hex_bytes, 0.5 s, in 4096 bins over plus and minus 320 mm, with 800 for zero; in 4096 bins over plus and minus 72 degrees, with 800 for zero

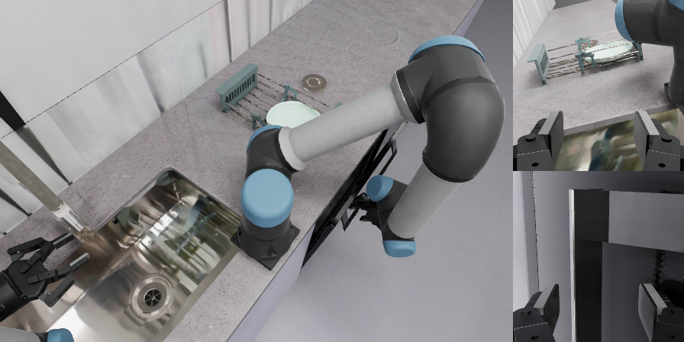R 361 1053 552, -40 86 30, -69 -50 53, 50. L -371 629 247, 64 21 74, 70 22 -68, 45. Camera 856, 0 82 57, 100 0 0

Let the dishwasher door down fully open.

80084975F7BB8037FC69F800800800800800800777
